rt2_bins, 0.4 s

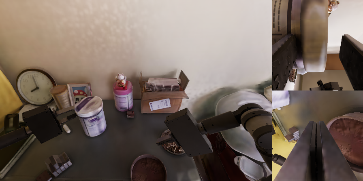R 421 -99 149, 14 73 -67, -40 -58 -71, 0. L 558 304 175, 64 -77 0, 0 -1 100, 41. Base. Camera 145 0 583, 83 0 -56, 0 -100 0

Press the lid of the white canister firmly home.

0 128 128 128 128 128 128 255 123 136 127 127 129 129 136 128 128 128
